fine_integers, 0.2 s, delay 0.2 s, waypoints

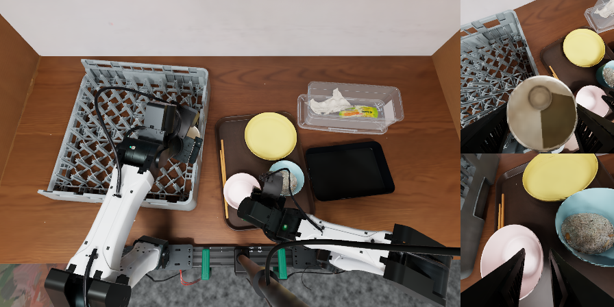R 194 -55 70, 66 12 -74, -7 -97 -22, 34. L 304 158 215, 48 -22 -85, -42 -91 0, 74. Camera 10 45 900, 35 -1 -94, -1 -100 1
19392,-5530,7016,-27609,2169,-10398,3357,30405,15801,21488,28452,-6260,8193,7389

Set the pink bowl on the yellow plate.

19247,-5742,4862,-27902,2175,-10286,3434,30417,15865,21471,28406,-6319,8179,6062
